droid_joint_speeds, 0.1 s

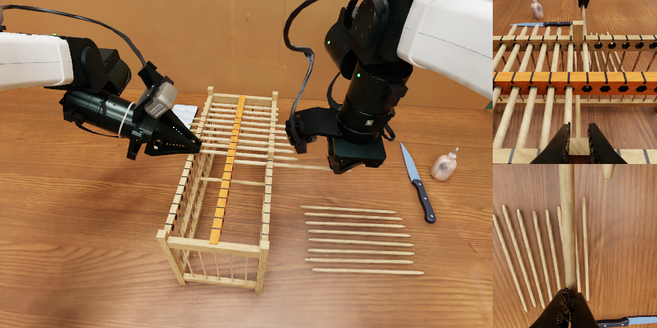R joints 16 102 92 -77 3 -73, 332 -169 177, 8 -2 -100, 100 -3 8, 5. L joints -3 110 83 -62 66 89, 350 80 187, -4 -91 -41, -100 4 0, 12. Camera 23 -31 523, 66 3 -75, 7 -100 2

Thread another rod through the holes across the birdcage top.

[0.00, -0.02, -0.04, 0.03, 0.00, 0.00, 1.00, 0.00, 0.00, 0.00, 0.00, 0.00, 0.00, 1.00]
